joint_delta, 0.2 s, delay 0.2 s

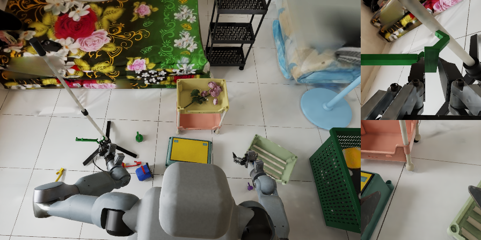R joints -94 55 38 106 28 -19 -13, 429 -329 241, 79 21 -57, 26 -97 0, 101. L joints 49 -21 42 -102 -55 2 -75, 417 513 265, 74 59 -32, 27 -70 -66, 16. Camera -48 40 1535, 45 1 -89, 6 -100 2

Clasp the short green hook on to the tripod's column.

L499501498502501499499484
